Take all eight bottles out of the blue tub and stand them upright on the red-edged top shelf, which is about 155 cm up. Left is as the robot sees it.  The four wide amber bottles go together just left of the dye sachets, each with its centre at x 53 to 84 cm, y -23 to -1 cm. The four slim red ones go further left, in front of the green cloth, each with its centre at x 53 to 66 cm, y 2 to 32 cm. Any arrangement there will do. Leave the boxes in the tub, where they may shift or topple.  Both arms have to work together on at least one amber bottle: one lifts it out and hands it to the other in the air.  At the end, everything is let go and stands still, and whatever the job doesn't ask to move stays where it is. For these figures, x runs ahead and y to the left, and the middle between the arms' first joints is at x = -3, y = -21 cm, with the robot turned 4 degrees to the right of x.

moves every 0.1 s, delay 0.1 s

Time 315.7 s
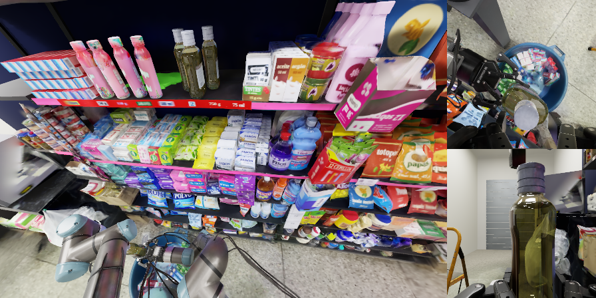C544 R352743295400500509509500600052 L354706295500600500408500461056

L500482496
L499483496
L499485496
L499486496
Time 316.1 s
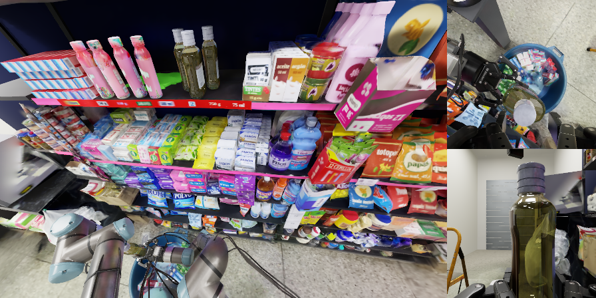C544 R352743295400500509509500600052 L354702294500600500408500461056

L500489497
R502495500 L500487496
R504491500 L500484495
R505486500 L499481494
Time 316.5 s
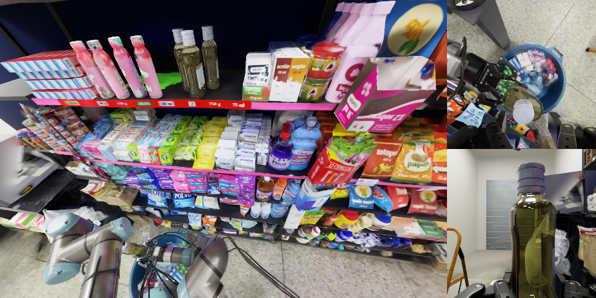C544 R352742295400500509509500600052 L354698293500600500408500461056

R507483500 L499479493
R505486500 L499483494
R504490500 L500488496
R503494500 L500493497
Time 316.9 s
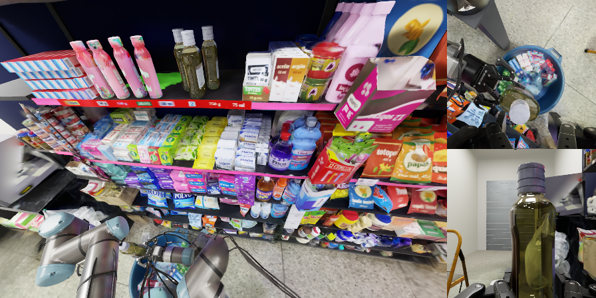C544 R354739295400500509509500600052 L353694291500600500408500461056

R502497500 L500497499
hold
hold
hold
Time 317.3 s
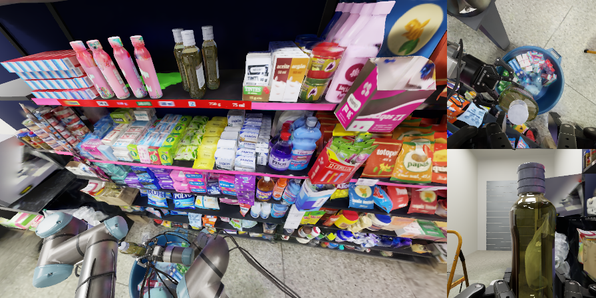C544 R354738295400500509509500600052 L353693291500600500408500461056

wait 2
R498495505
R495479517500503500490
R492455536500508500490
R490424559500514500490
R491390581500520500490
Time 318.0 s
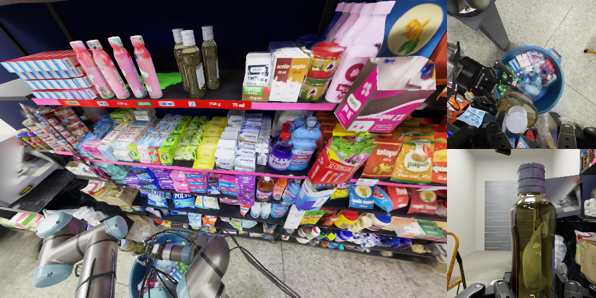C544 R353731300401500512512500599052 L353693291500600500408500461056

R494406568500517500490
R500381580500521500490
R502410559500516500490
R512380572500521500490
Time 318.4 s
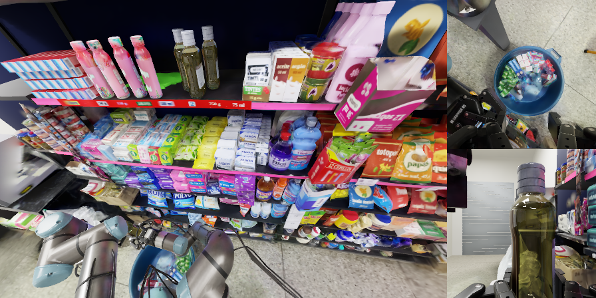C544 R352706318404501528528500596052 L353693291500600500408500461056

R512406555500517500490
R526372568500523500490
R522399552500518500490
R540364562500524500490
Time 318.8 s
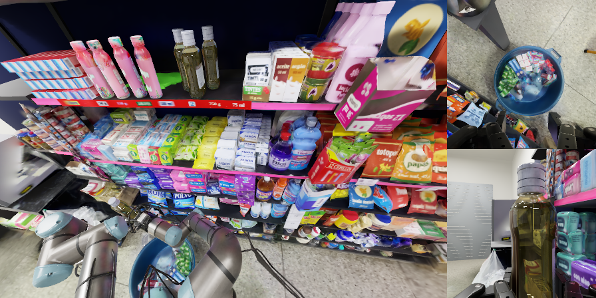C544 R355680333410501543543500590052 L353693291500600500408500461056

R534393546500519500490
R556359553500525500490
R547390539500519500490
R572358541500525500490
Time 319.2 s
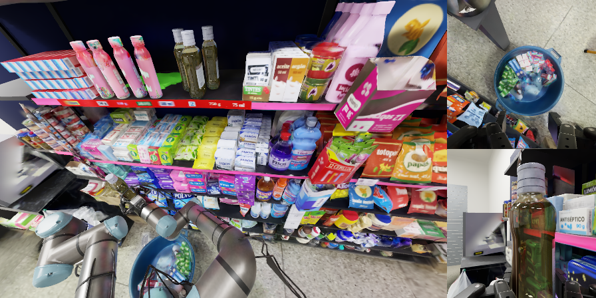C544 R365650346419501559559500581052 L353693291500600500408500461056

R559390529500520500490
R586360528500526500490
R569393518500520500490
R597367513500525500490
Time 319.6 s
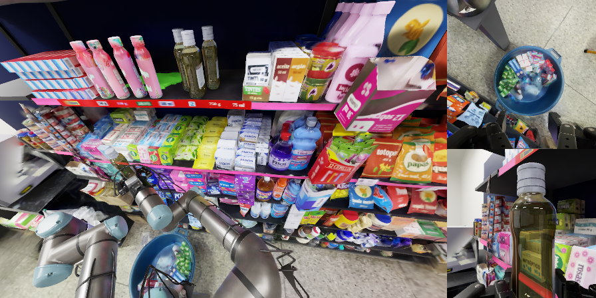C544 R379624353430501571571500570052 L353693291500600500408500461056

R577398507500519500490
R605377499500524500490
R582406497500519500490
R608389487500523500490
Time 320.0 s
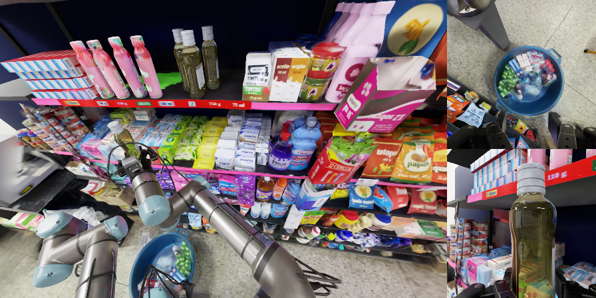C544 R400596355444501583583500556052 L353693291500600500408500461056

R584416488500518500490
R607403478500522500490
R582428481501516500490
R600419471500519500490
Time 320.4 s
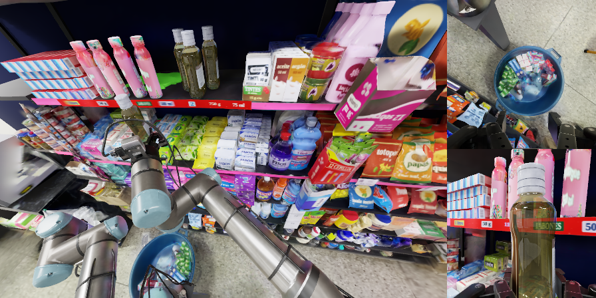C544 R426570351461501592592500539052 L353693291500600500408500461056

R610417463500521500490
R589435469500517500490
R591437465500517500490
R581447466500515500490
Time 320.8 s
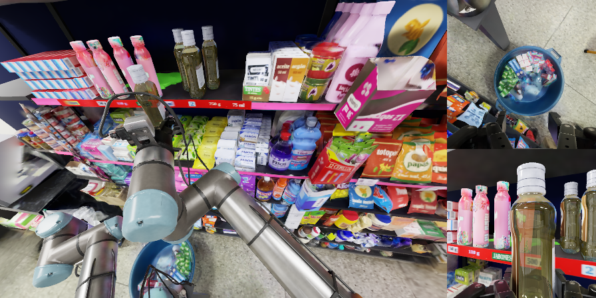C544 R449552344475501597597500525052 L353693291500600500408500461056

R566459471500512500490
R546471479500508500490
R528483487500505500490
R514492494
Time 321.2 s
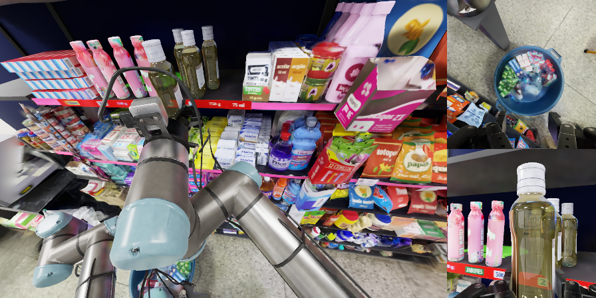C544 R464543337484500599599500516052 L353693291500600500408500461056

R507496498
R503498499
hold
hold
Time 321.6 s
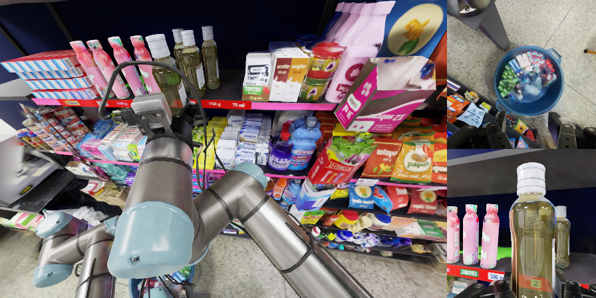C544 R465542336485501599599500515052 L353693291500600500408500461056

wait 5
R512500522500505500490
R544498567500517500490
R581498608500529500490
R576498599500527500490
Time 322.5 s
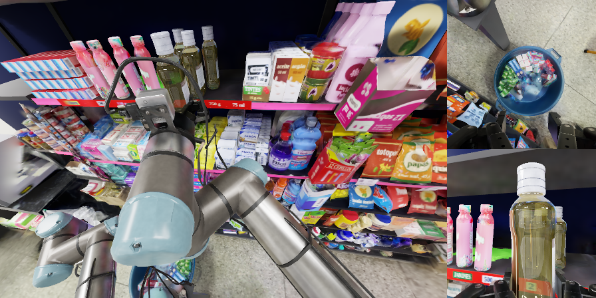C544 R471541345493500600600500507052 L353693291500600500408500461056

R579500593500526500490
R556501562500518500490
R537501539500511500490
R522501522500506500490
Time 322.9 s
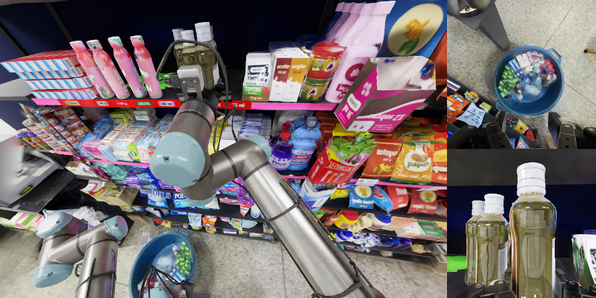C544 R488541365513500599599500487052 L353693291500600500408500461056

R511501511500503500490
R506501506
R503500503
R502500501
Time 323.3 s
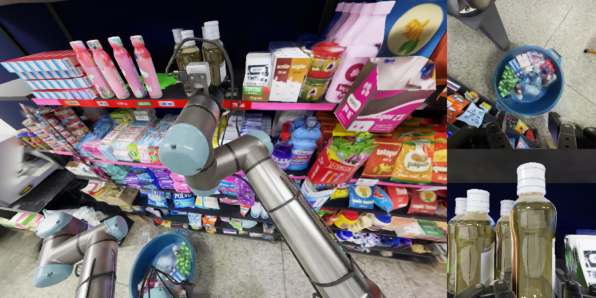C544 R490541368515500599599500485052 L353693291500600500408500461056

hold
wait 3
R500500505
R501500511
R502500517
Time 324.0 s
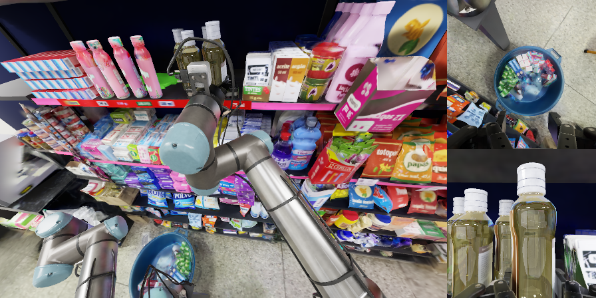C544 R491541369516500599599500484052 L353693291500600500408500461056

R502500522
R503500524
R503500525
R503500525
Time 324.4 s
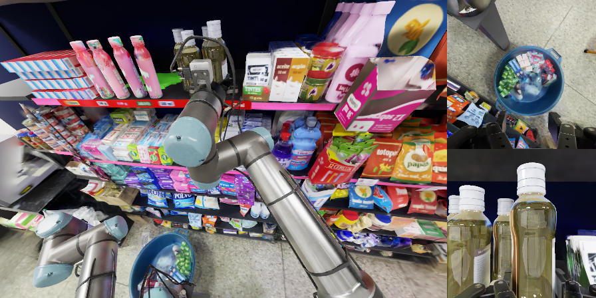C544 R492541374516500599599500484052 L353693291500600500408500461056

R503500524
R502506518
R502513512
R501515507
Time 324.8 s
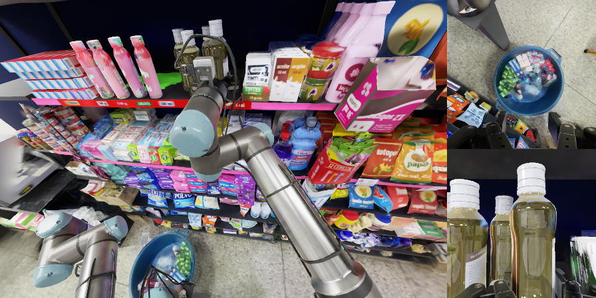C544 R492542379516500599599500484052 L353693291500600500408500461056

R500515504
R500512502
R500508500
R500505499
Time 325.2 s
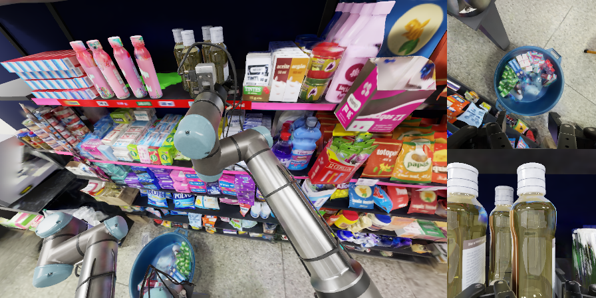C544 R492546380516501599599500484052 L353693291500600500408500461056

R500503499
R500503500
R500503500500500500515
R499503500499500500516
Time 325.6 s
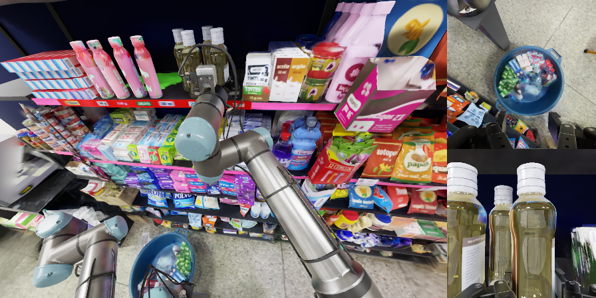C544 R493546379515500599599500485052 L353693291500600500408500461056

R499503500499500500515
R499503501499500500516
R498502495499500500515
R497499488
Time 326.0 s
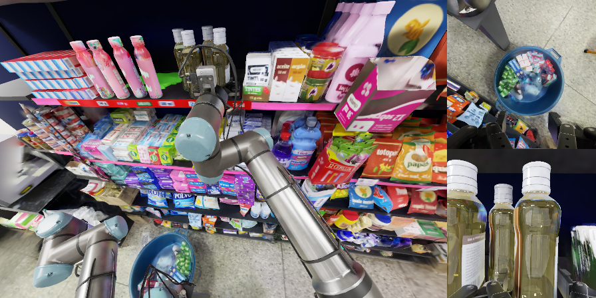C544 R492546380516500599599500484068 L353693291500600500408500461056

R497498483
R497497478
R497497476
R496497475
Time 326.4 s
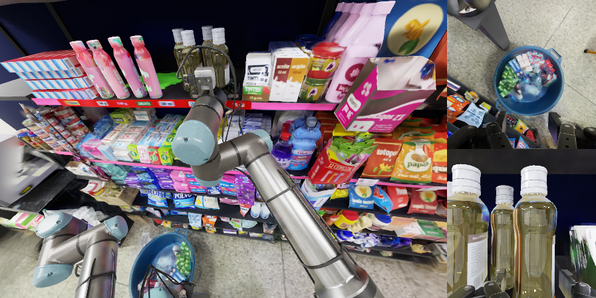C544 R492546376516501599599500484067 L353693291500600500408500461056

R496496475
R496496475
R497497479
R497492482500500500520
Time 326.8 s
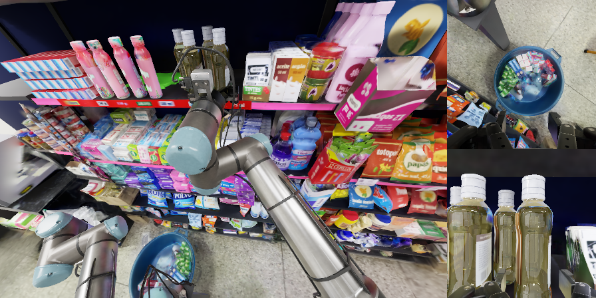C544 R491545370516501599599500484067 L353693291500600500408500461056

R498488484500500500520
R498484486500500500520
R498480486501500500520
R498480487501500500514
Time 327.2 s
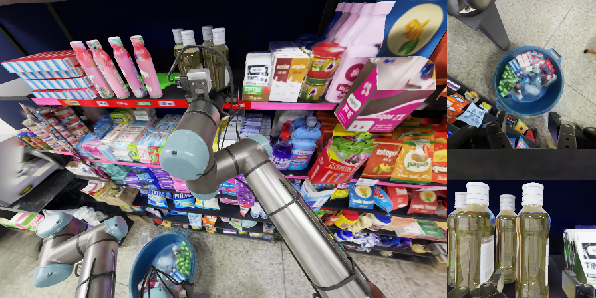C544 R490543366516501599599500484088 L353693291500600500408500461056

R498481485
R498482483
R498483481
R497483480
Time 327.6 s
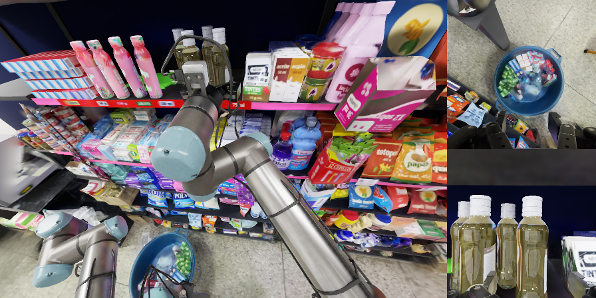C544 R490539363516500599599500484087 L353693291500600500408500461056

R497483479
R497483479
R497484479
R497484478
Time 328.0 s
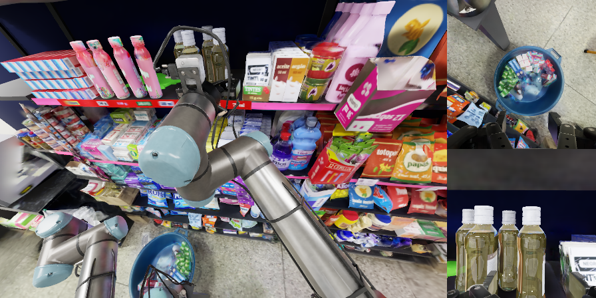C544 R489535358516500599599500484087 L353693291500600500408500461056

R498487483
R499490487
R500493492
R500496495
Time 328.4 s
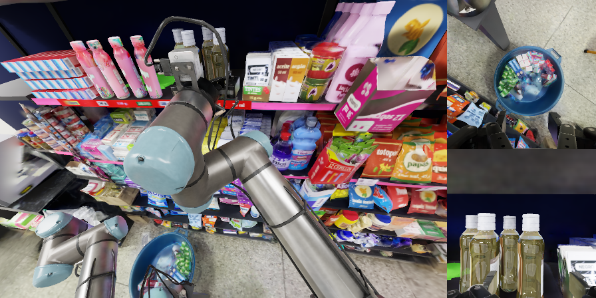C544 R488533355516500599599500484087 L353693291500600500408500461056

R500497497
R500498498
R500498499
hold
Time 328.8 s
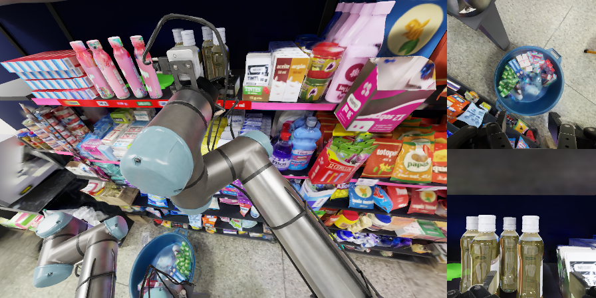C544 R488532354516500599599500484087 L353693291500600500408500461056

hold
hold
hold
hold
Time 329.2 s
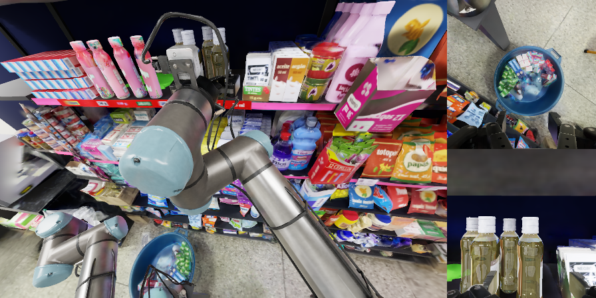C544 R488532354516500599599500484087 L353693291500600500408500461056

hold
hold
hold
hold
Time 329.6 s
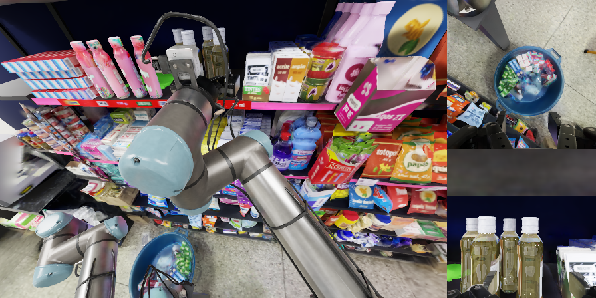C544 R488532354516500599599500484087 L353693291500600500408500461056

hold
hold
hold
hold
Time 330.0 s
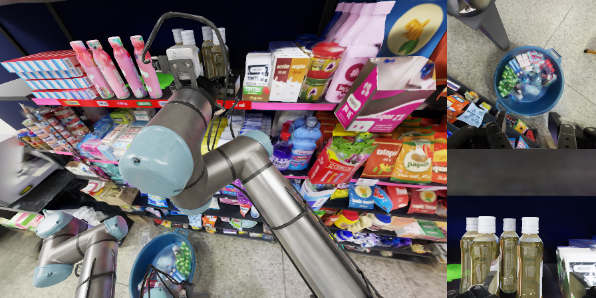C544 R488532354516500599599500484087 L353693291500600500408500461056

hold
hold
hold
